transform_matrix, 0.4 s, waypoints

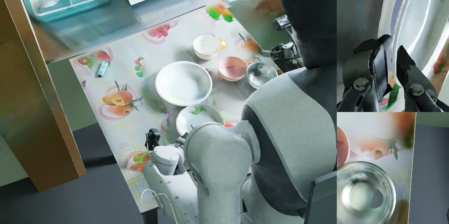R 449 -243 148, 79 12 -60, 14 -99 -1, 121. L 270 162 36, 51 -61 -60, 39 -46 80, 3. Camera -340 491 1242, 51 -21 -83, -37 -93 0
right matrix: 0.597 0.144 0.789 0.449 0.079 -0.990 0.120 -0.243 0.798 -0.009 -0.602 0.148; gripper: 0.121
left matrix: 0.766 0.389 0.512 0.270 0.643 -0.458 -0.613 0.162 -0.004 0.799 -0.601 0.036; gripper: 0.003

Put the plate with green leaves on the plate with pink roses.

left matrix: 0.762 0.387 0.519 0.277 0.648 -0.459 -0.608 0.161 0.003 0.800 -0.601 0.035; gripper: 0.000
